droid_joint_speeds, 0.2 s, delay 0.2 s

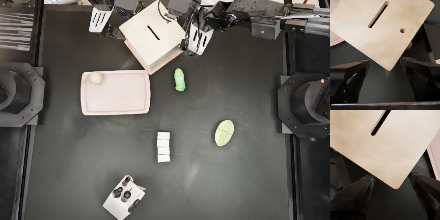R joints 42 7 25 -32 48 75, -202 -114 99, 12 44 -89, 97 -24 1, 53. L joints -27 6 26 12 33 -17, -175 61 106, -12 -46 -88, -96 28 -1, 53. Camera 130 13 766, -14 0 -99, -3 100 1

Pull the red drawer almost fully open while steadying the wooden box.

[0.00, 0.00, 0.00, 0.00, 0.00, 0.00, 0.00, -0.01, 0.00, -0.01, 0.00, 0.02, -0.01, 0.00]
